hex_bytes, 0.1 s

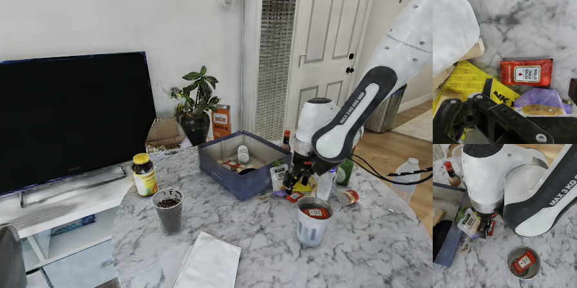R 284 546 704, -4 100 6, -82 0 -57, 85. Camera 587, -1 45 89, 100 2 0

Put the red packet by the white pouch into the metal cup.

80880084D800800800071
